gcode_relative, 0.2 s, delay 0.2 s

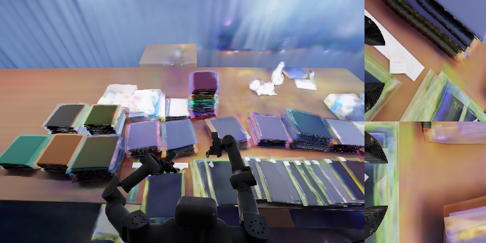R 597 -170 97, 21 0 -98, 5 -100 1, 69. L 507 131 71, 37 -40 -84, -75 -67 -1, 61. Camera -78 28 1266, 67 4 -74, 3 -100 -3

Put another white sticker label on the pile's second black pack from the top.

T1 G91 G1 X3.0 Y-0.2 Z-10.2 A0.0 B0.0 C0.0 S70.0
T2 G91 G1 X0.1 Y0.1 Z0.0 A0.0 B0.0 C0.0 S61.9
